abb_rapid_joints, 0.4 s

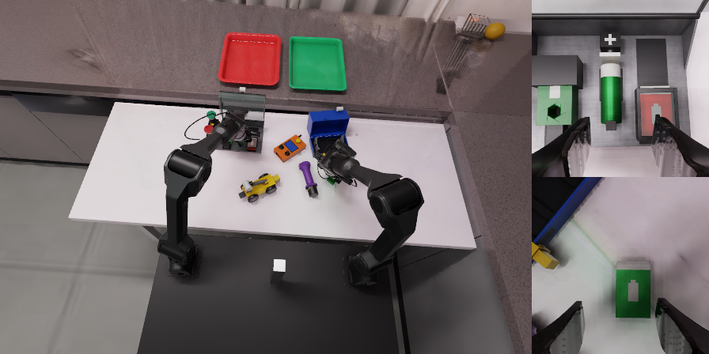R joints 26 101 -54 -37 41 97, 338 -211 68, 36 -25 -90, -66 -75 -5, 51. L joints -21 115 -81 12 33 -26, 458 145 87, 46 -3 -89, -5 -100 0, 45. Camera -179 37 995, 46 0 -89, 5 -100 2
T_ROB_R: MoveAbsJ [26.4,101.3,-53.7,-36.9,40.8,96.6], vmax, fine, tool0;
T_ROB_R: g_MoveTo 51.5;
T_ROB_L: MoveAbsJ [-21.2,115.3,-81.2,11.8,32.9,-26.5], vmax, fine, tool0;
T_ROB_L: g_MoveTo 45.0;

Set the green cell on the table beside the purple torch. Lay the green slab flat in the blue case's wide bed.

T_ROB_R: MoveAbsJ [26.7,102.6,-52.8,-36.9,42.0,97.2], vmax, fine, tool0;
T_ROB_R: g_MoveTo 52.0;
T_ROB_L: MoveAbsJ [-20.5,117.5,-80.9,11.0,32.7,-25.9], vmax, fine, tool0;
T_ROB_L: g_MoveTo 46.1;
